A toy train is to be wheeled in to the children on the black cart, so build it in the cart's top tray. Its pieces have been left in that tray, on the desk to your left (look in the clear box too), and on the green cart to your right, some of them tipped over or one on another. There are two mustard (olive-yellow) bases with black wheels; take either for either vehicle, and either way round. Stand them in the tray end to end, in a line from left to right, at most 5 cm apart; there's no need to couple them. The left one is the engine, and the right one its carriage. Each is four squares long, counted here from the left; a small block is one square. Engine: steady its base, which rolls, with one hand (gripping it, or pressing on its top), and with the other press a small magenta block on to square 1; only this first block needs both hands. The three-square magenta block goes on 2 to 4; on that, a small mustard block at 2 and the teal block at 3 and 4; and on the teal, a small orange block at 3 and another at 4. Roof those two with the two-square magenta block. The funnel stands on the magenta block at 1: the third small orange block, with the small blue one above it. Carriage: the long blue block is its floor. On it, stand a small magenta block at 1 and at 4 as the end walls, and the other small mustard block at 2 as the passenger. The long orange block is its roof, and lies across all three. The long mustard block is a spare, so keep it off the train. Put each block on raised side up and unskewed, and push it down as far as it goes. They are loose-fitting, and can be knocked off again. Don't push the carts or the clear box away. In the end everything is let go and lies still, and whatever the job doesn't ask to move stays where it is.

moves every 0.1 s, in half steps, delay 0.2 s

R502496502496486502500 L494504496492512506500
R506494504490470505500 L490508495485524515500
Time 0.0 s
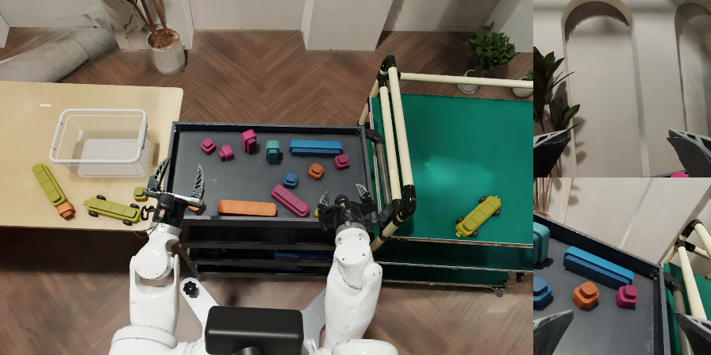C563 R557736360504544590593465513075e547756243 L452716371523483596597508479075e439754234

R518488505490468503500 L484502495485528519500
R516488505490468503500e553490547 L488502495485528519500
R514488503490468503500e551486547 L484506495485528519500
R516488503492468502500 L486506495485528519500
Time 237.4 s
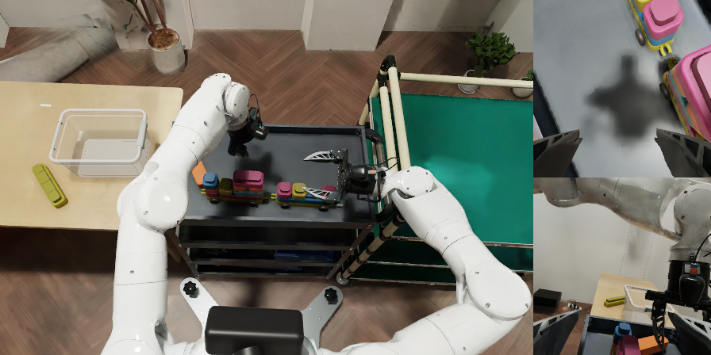C563 R526709358401499511511479597067e609685278 L493741397522597506455516412056e449668320

L431508522511518513500
L431510522509518514500
L431512522509518516500
L431514520509516516500
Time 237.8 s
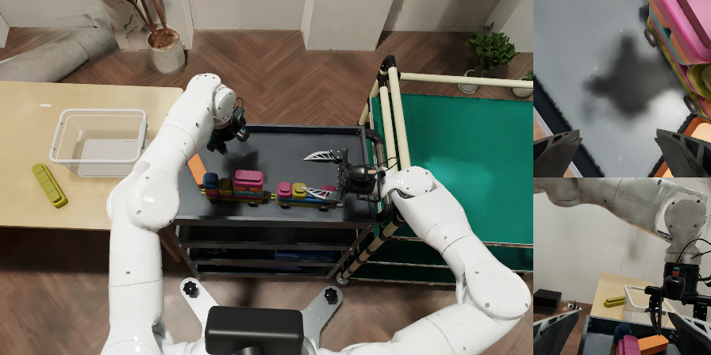C563 R526709358401499511511479597067e609685278 L478743401512599511441516421056e445667320

L435516518509516514500
L433516518509518514500
L431518518509520516500e470508498
L439516517509516516500e472508500
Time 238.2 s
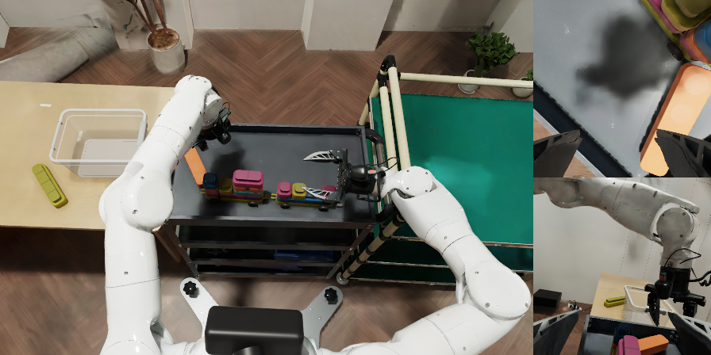C563 R526709358401499511511479597067e609685278 L464746406502599517429513431056e441667320

L445524513507516514500
L449526511507518514500
L456524508507514512500
L472516506504510508500
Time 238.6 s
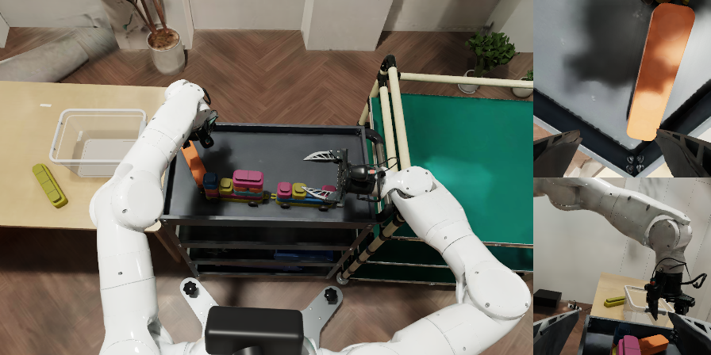C563 R526709358401499511511479597067e609685278 L452750410493597524419508442056e437668319

L480512505502510506500
L484514505502510506500
L484518503504508506500
L490516501502506506500
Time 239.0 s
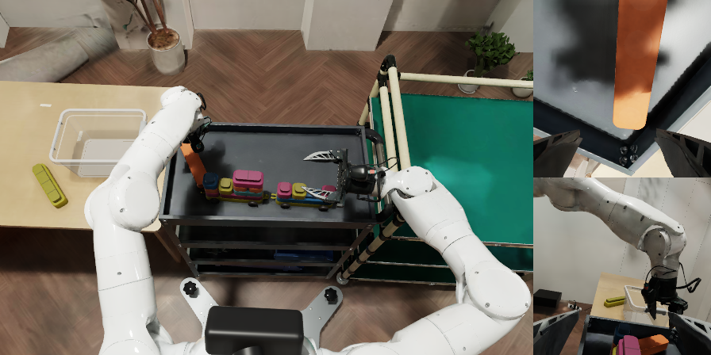C563 R526709358401499511511479597067e609685278 L446754411489596527414504450056e435669319

L490510501502504504500
L494508502502506502500
L494508500502506502500
L492508502502504504500
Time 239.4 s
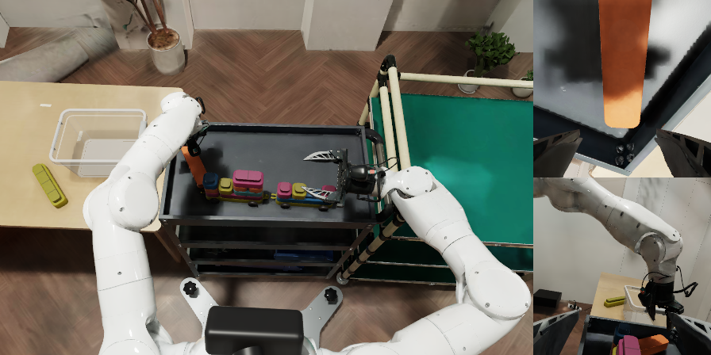C563 R526709358401499511511479597067e609685278 L443757412486594530411502454056e434669319

L492508502502504504500
L496504502
hold
hold
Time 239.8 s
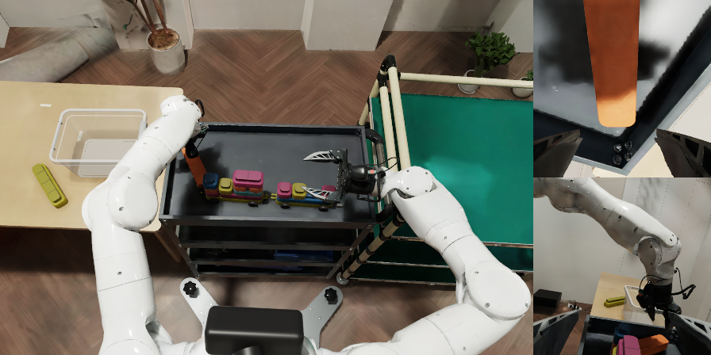C563 R526709358401499511511479597067e609685278 L441758412485594532410500457056e434669319

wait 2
R478498501 L504530500
R454498504 L504560502
R450500501 L506568498
R476500499 L506564500
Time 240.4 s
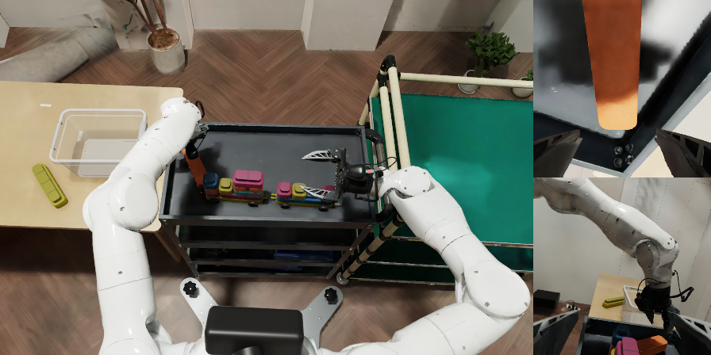C563 R523709359401498511511479597067e609685279 L441762413485593533410501457056e434671319

R496500498 L506562502
L504550498
L504532498
L502512500498500500460
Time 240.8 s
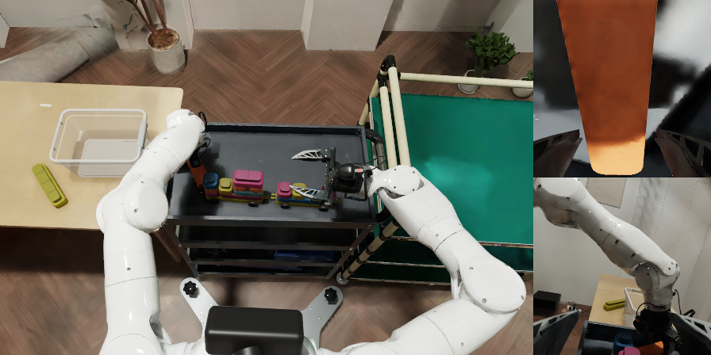C563 R518709359401498511511479597067e608684281 L442774413485594532410501457056e437679321

L504504500498500500460
L504500500500498500460
L504500500500500500460
L504500500500500500460
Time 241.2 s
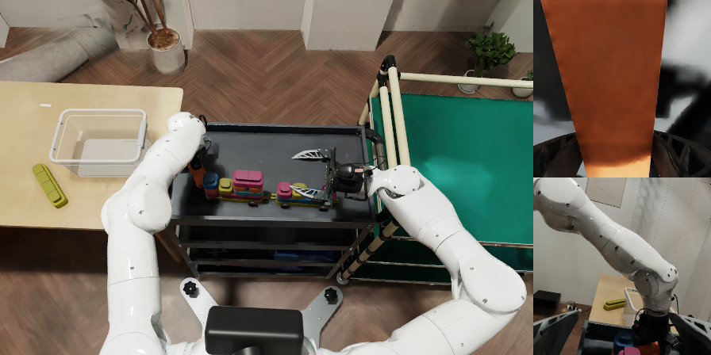C563 R519709359401499511511479597067e608684281 L442777413485594531410500456041e438682321

L504500500500500500460
L505476512
L501452522
L501432526502498498490
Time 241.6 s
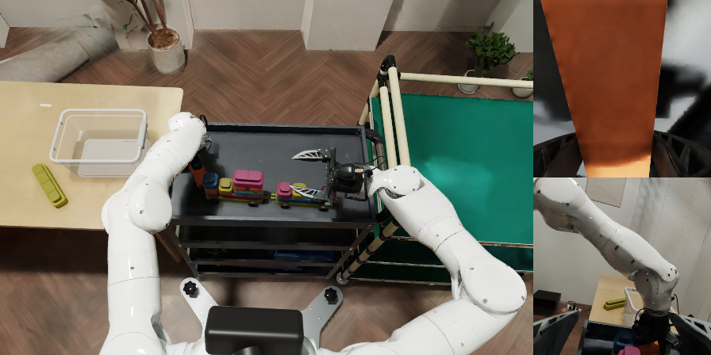C563 R519709359401499511511479597067e608684281 L442776413485594531410500456041e438682321

L503424520502498496490
L503432516
L509442512503492484490
L518446507502484470490e470486494
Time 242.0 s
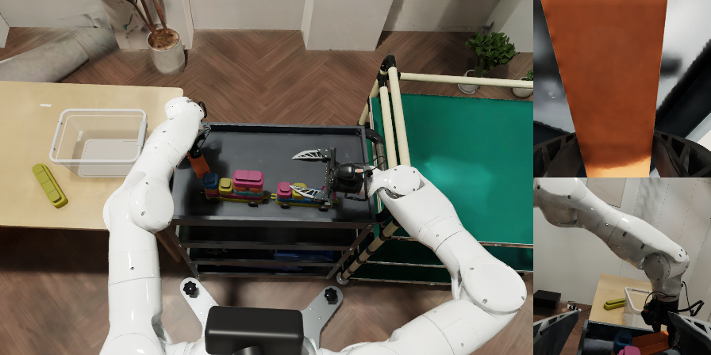C563 R519709359401499511511479597067e608684281 L443764416486594530410501456041e439679321

L520446499498482464490
L520450491496482464490
L525454483492486466490
L533454476490488464490
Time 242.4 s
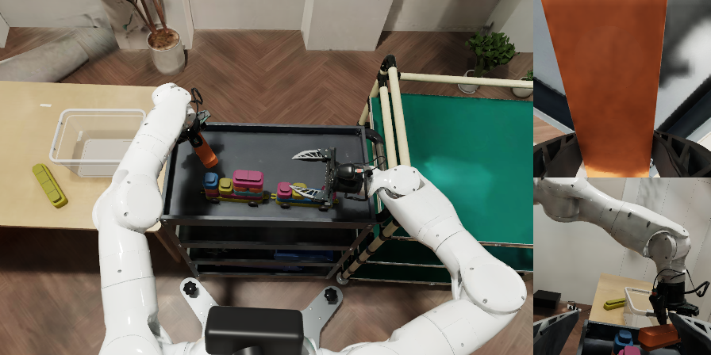C563 R519709359401499511511479597067e608684281 L449754416504596529417519447041e434676320

L537458472488490465490
L536460468486492467490
L538464466484492467490
L540466464482494467490
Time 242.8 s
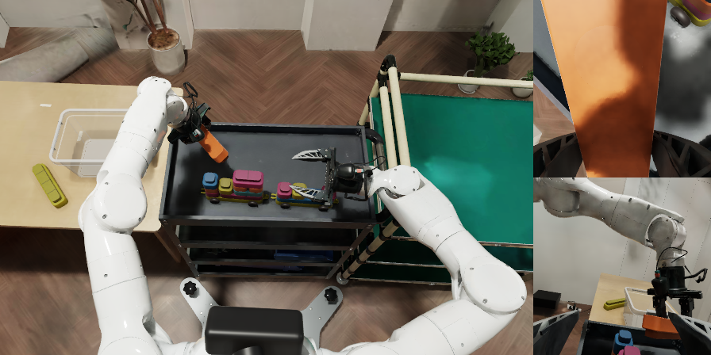C563 R519709359401499511511479597067e608684281 L458745410527594522429534439041e429673318

L540468462482494467490
L542470460482494467490
L542472458480494467490
L542472458480494467490
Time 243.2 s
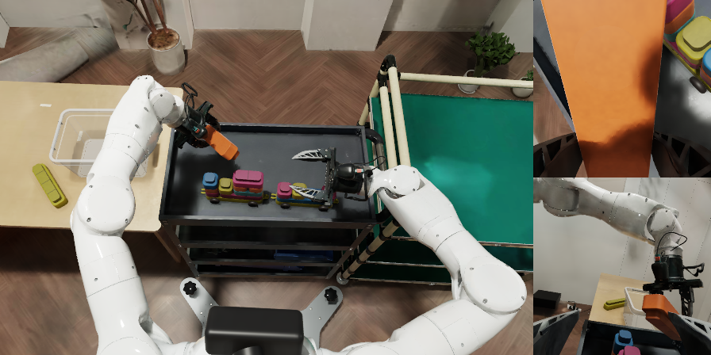C563 R519709359401499511511479597067e608684281 L468738402549587512441542431041e424673317

L542476458480496467490
L540474456480496467490e467524488
L540476456478496469490e465524488
L540478454478496467490
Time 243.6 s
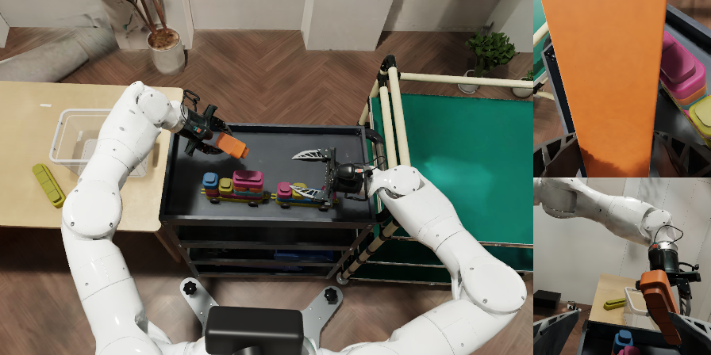C563 R519709359401499511511479597067e608684281 L479731393568573502454545424041e418675315

L542482454478496469490
L542480456478496467490
L544480456480496467490
L542484454478496469490
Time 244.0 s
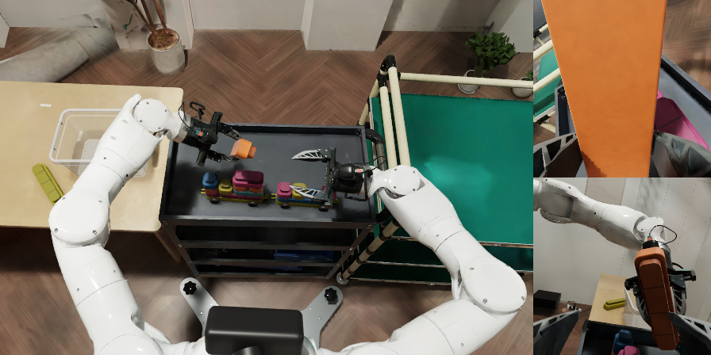C563 R519709359401499511511479597067e608684281 L489726384584554494466542416041e412679312

L541486452478496469490
L542488454478496467490
L522496471487498481490
L519500475489498485490
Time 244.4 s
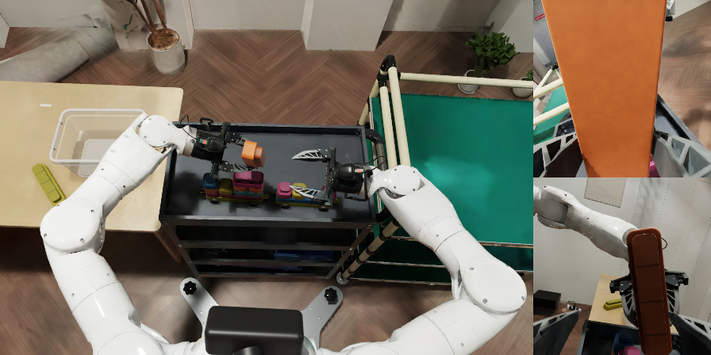C563 R519709359401499511511479597067e608684281 L499722374594531489478535409042e408684310

L527490475487496481490
L526496469485498481490
L513498483491498488490e492522492
L509500487494498492490e492520492
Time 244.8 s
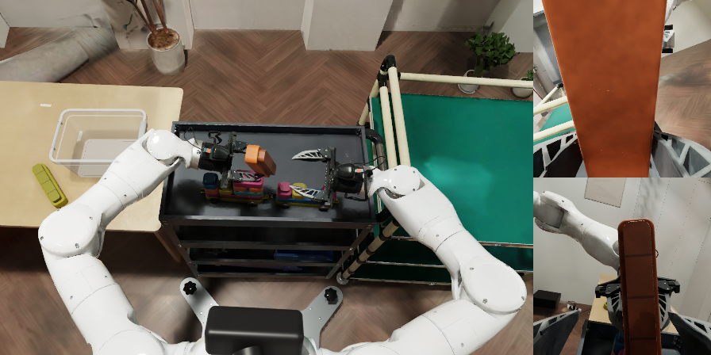C563 R519709359401499511511479597067e608684281 L505720368598517489484529406042e405688308

L511498487493498490490
L511500483493498490490
L509498487496498492490
L506498492496500492490
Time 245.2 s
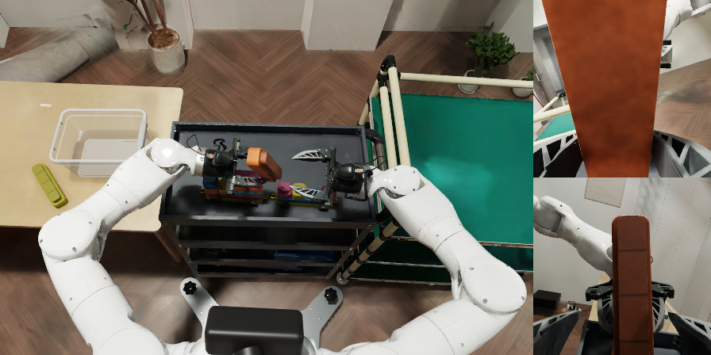C563 R519709359401499511511479597067e608684281 L508720365599509489487526404042e404691307

L506496494496500492490
L508500492496500494490
L510498491496500494490
L510498491496498494490
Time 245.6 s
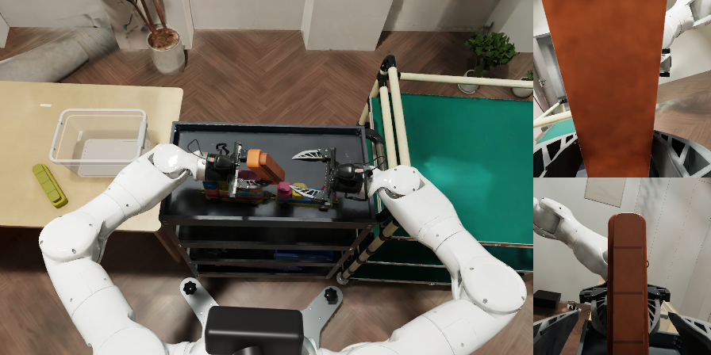C563 R519709359401499511511479597067e608684281 L509719363599504489488523403042e404693306

L506498496
hold
hold
hold
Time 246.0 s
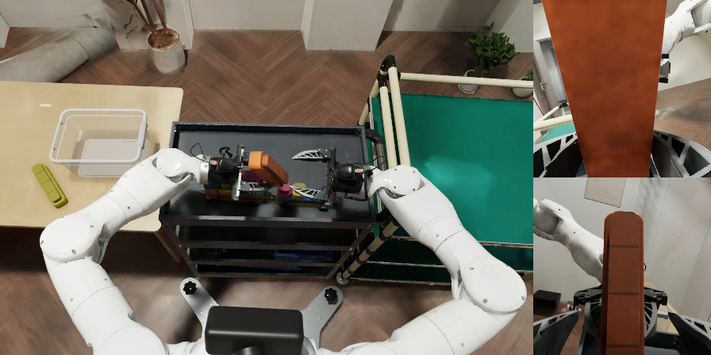C563 R519709359401499511511479597067e608684281 L511719362599501489490521403042e404694306

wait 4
R474500503498498498500
R452498507
R448496503498496498500
R468498502
R474498501
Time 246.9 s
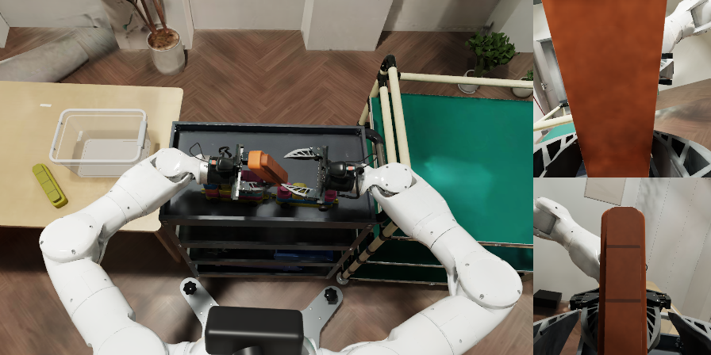C563 R513709360401500510510480597067e606684283 L511719362599501490490521403042e404694306

R474498501
R476498499
R480498501
R484498501
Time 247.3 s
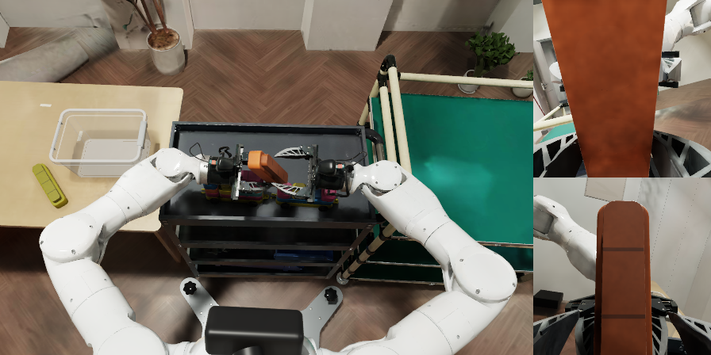C563 R507709360400500510509480598067e605684286 L511719362599501490490521403042e404694306

R486498499
R490498499
R488498499
R486498501
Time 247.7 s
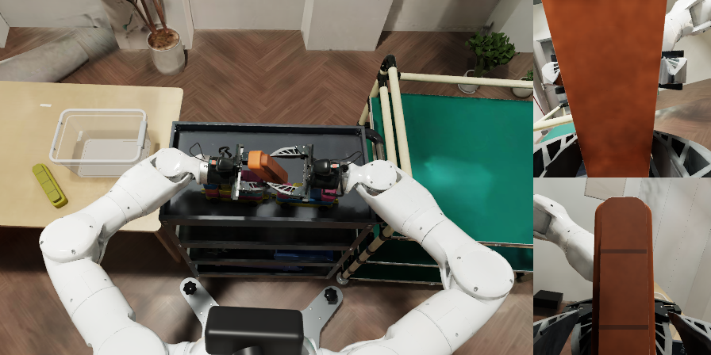C563 R505709361400500510509480598067e604683287 L511719362599501490490521403042e404694306

R488498501e496510506
R494498500500498500460e498510502
R498500500500498500460
R498500500500500500460
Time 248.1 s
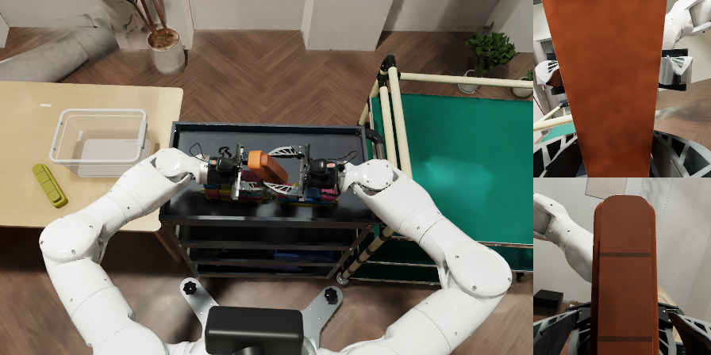C563 R503708361400501509509480598060e603684288 L511719362599501490490521403042e404694306

R498500500500500500460
R498500500500500500460
R500500500500500500460
hold
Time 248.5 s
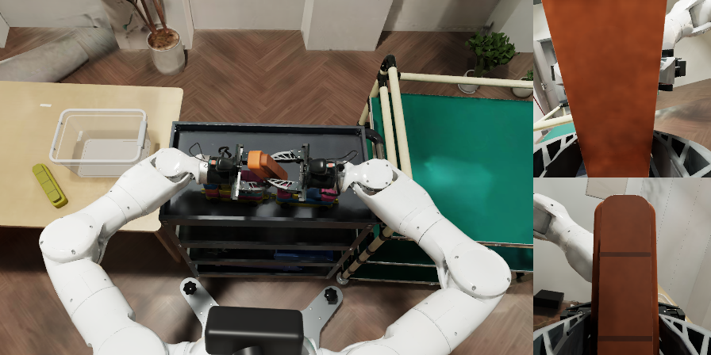C563 R503708361400501509509480598042e603684288 L511719362599501490490521403042e404694306

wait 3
L500500498500500500521
L500500498500500500521
L500500500500502500517
hold
hold
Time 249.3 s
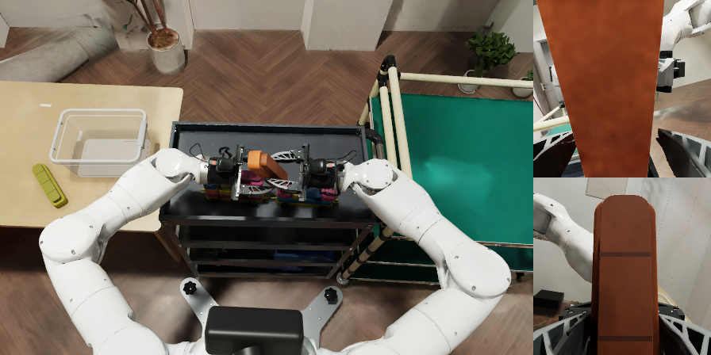C563 R503708361400501509509480598042e603685288 L511719362599500490490521403060e404694306

hold
hold
R516500499 L470500502500500502500
R532500498 L440500505
R532500500 L439500513
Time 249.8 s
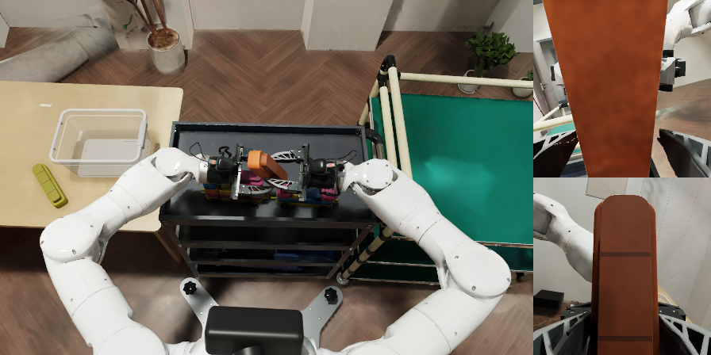C563 R503709360400501509508480598042e604685288 L510719362599501489489521403061e403694306

R526508503497502490490 L439502513499492512507
R526516505495502478490 L430506510495488522507
R526516507497502476490 L423502514495486522500
R524518507497502478490 L423504514495486520500e462488460
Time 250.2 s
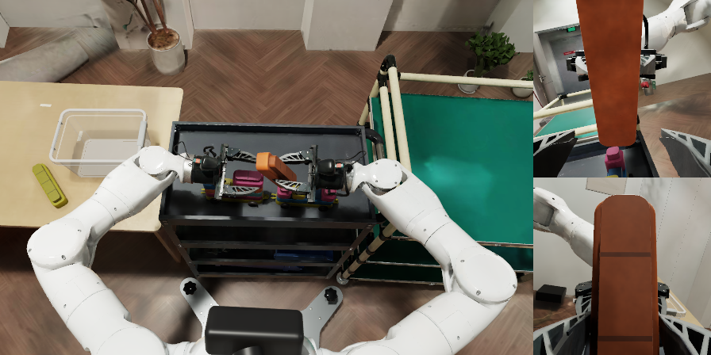C563 R509710360401507509508482598042e605684285 L499720363599507491490519402065e398692302

R524524507495502478490 L422508510495488522500e466492460
R525526509497502478490 L420510510495488522500
R514514505499502486490 L450504507499492514500
R512516505497502486490 L450502507499492514500
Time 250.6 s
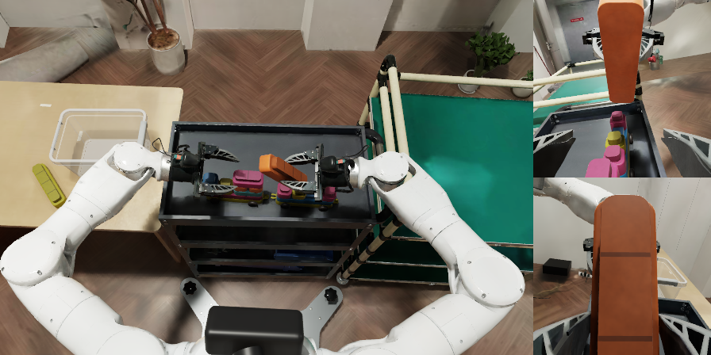C563 R514715362403524510506484598042e606680284 L484722365597523498495513401067e391689294

R518526507495502480490 L436510505495490520500
R521528509495502478490e498500502 L422506510495488522500
R512514507499502486490e500504502 L450502509497492512500
R512516507499502488490 L448502509499492512500
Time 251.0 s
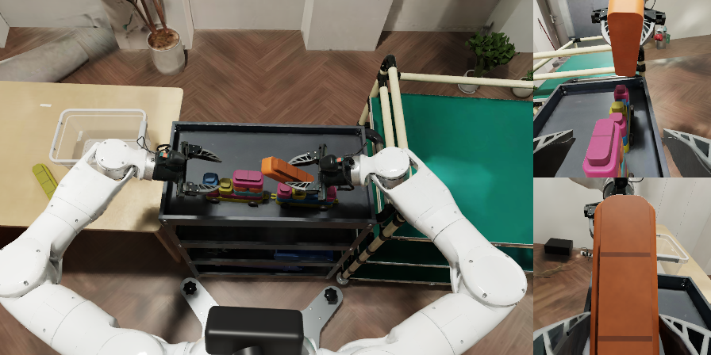C563 R517720363408537510506486599042e606679284 L473724365593536503500510400067e388686289

R519528509495502480490 L434512506495492520500
R521530509495502478490 L422508510495488522500
R512516505497502486490 L450502509497492514500
R512518505497502486490 L450502509497492514500
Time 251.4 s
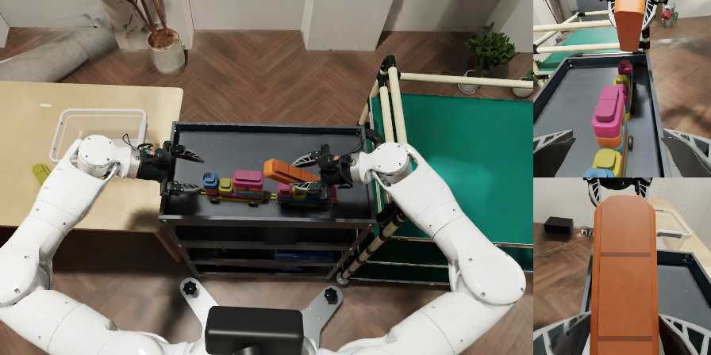C563 R520725365413548511505488599042e605678285 L461726367588547507504507400067e386684286

R517526509497500480490 L434510508495490520500e493502486
R521532511497502478490 L422506510495488522500e491502484
R512518507497502486490 L450508505497492512500
R516526507495502480490 L482502501
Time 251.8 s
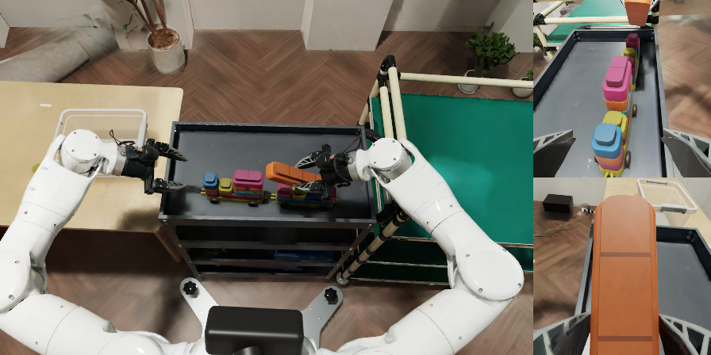C563 R524730366420559510505489599042e603676287 L449728368580559510509504401067e384683283

R527542513494502470490 L496498500
R529548514494502466490
R529548514492504466490
R517526509495502480490e487502515
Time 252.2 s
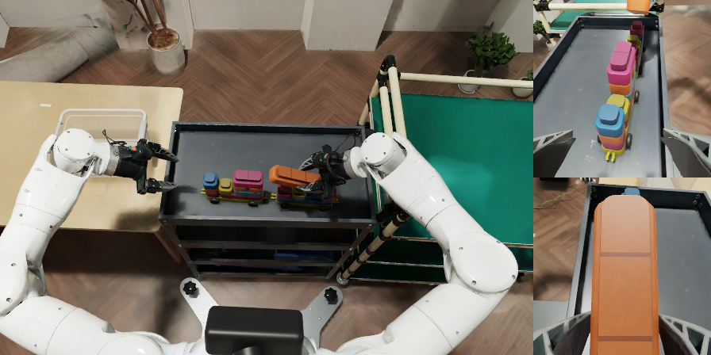C563 R528738368432573509505492600042e600674290 L445729368578561511511504401067e384683282

R514522507497502482490e491504513
R516528507497502480490
R512528505497502480490
R512516505497502486490
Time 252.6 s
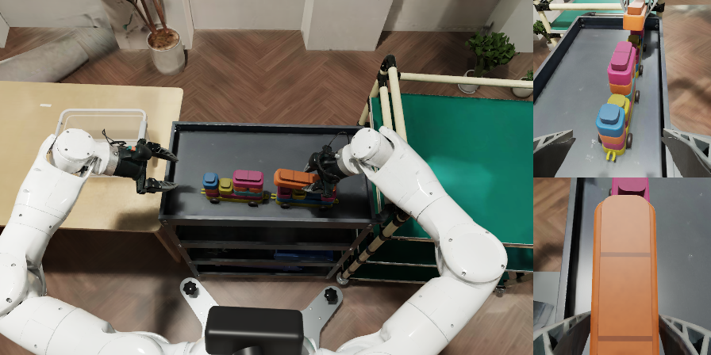C563 R532745370446584507506495600042e597673294 L445728368578561511512504401067e384683282

R508512504497500490490
R508514504497502488490
R506514504497502488490
R506512504499500490490
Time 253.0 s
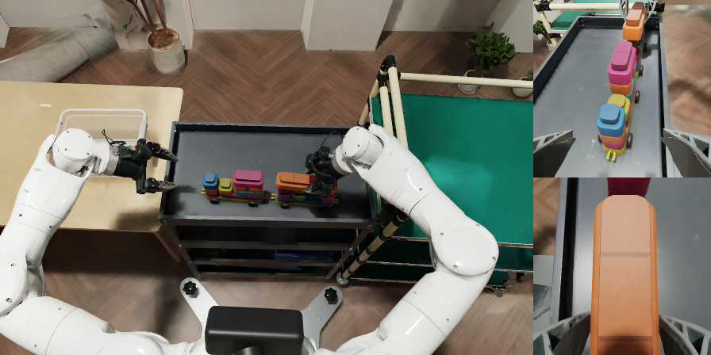C563 R534749371455589506506497600042e594672297 L445728368578561512512504401067e384683282

R508510504500500492490
R506510504498502492490
R506510504498502492490
R504508502500500494490
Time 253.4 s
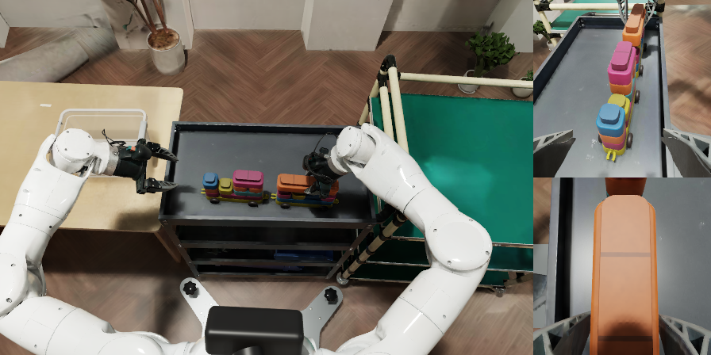C563 R535752371461592505507497600042e592672299 L445728368578561512512504401067e384683282

R504504500
hold
hold
hold
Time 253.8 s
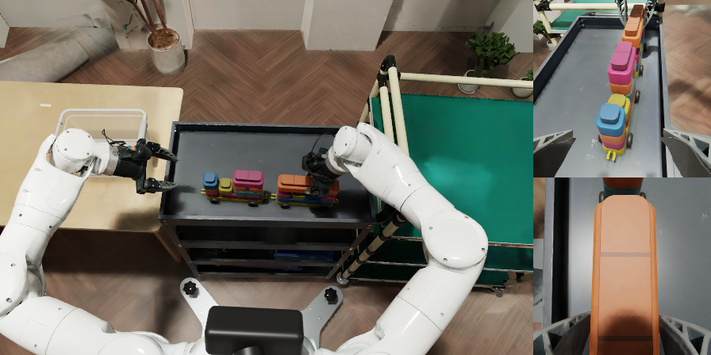C563 R535753371464593505507498600042e590672300 L445728368578562512512504401067e384683282

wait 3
R502504500498500498490
R502510500
R500516500
R500520500
R500516500
R500510500
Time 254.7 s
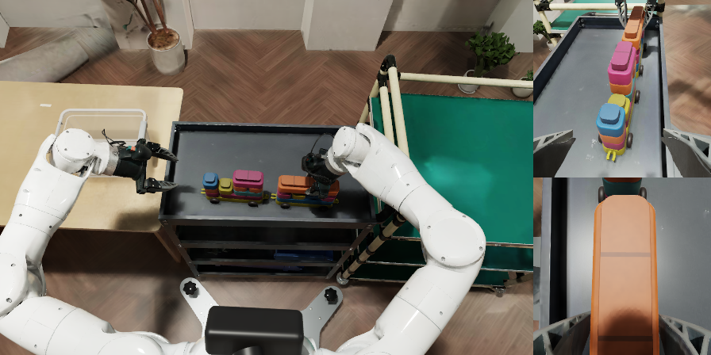C563 R536755372465594504507498600042e590672300 L445728368578562512512504401067e384683282

R500510500
R498512500
R498514498
R498514498
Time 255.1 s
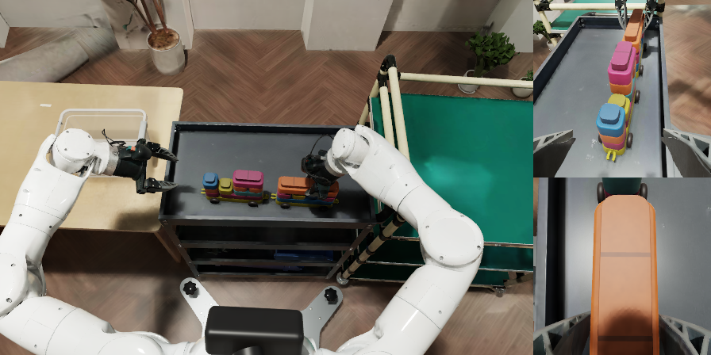C563 R536757372465594504507498600042e590673301 L445728368578562512512504401067e384683282

R500510498
R500506498
R500504498
hold
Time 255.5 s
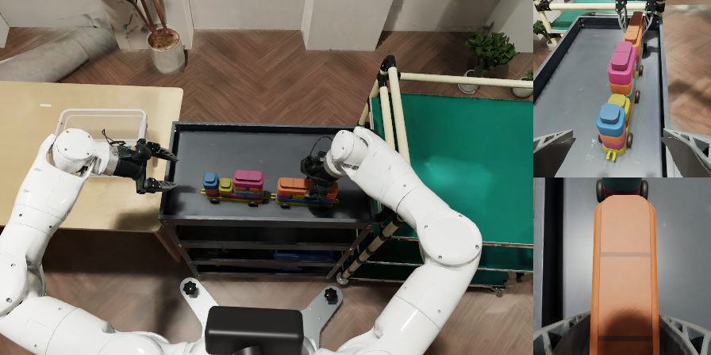C563 R536758372465594504507498600042e589674301 L445728368578562512512504401067e384683282

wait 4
R500502500498500498516
R500502500498500498516
R500502498500500500514
hold
R500496502
R498496502
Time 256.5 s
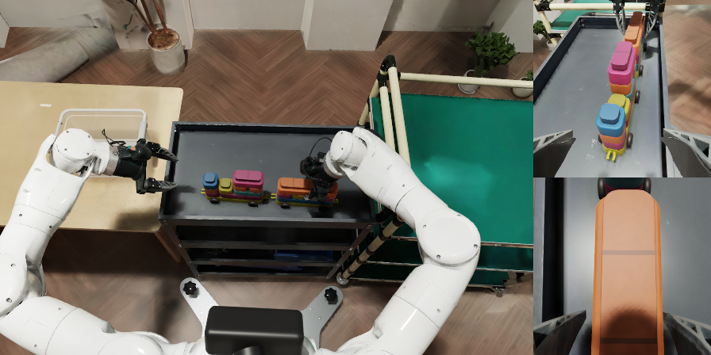C563 R536759371466594503507499600057e589674301 L445728368578562512512504401067e384683282

R498496502
R500456502
R502418500
R528414494505506518511
R553434483508512534511
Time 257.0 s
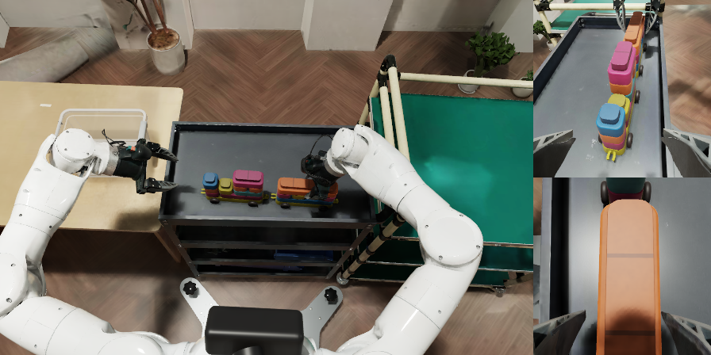C563 R536754371466594503507499600057e591672299 L445728368578562512512504401067e384683282

R569456478506512532506
R555464479505508526500
R553470481505508524500e547530441
R555470479505508524500e541534442
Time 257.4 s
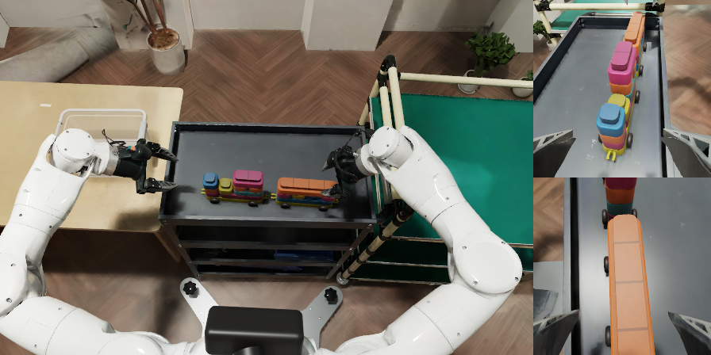C563 R547741368449585510514497599067e602672288 L445728368578562512512504401067e384683282

R557474477505508524500
R553476479505506524500
R533486488503504516500
R530488490501504512500
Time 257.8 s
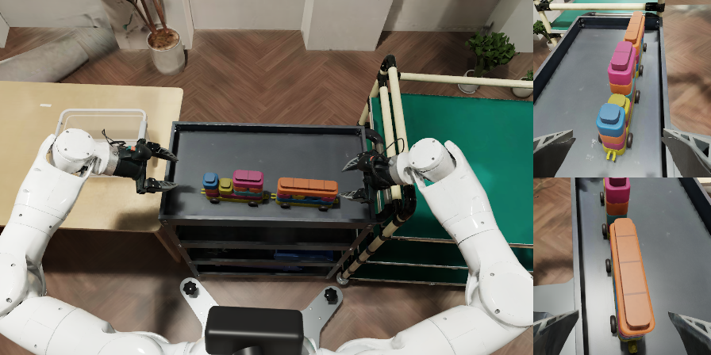C563 R558734364435574516520495598067e610677276 L445728368578562512512504401067e384683282

R527486489501504512500
R532490492503506510500
R524490493503504510500
R520492493500502508500
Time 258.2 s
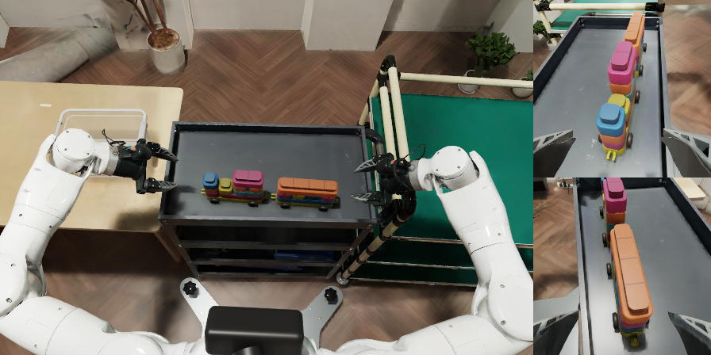C563 R565731362429568520523496597067e612679271 L445728368578562512512504401067e384683282

R516496495500502506500
R512496495
R512496495500502504500
R512494497500502506500
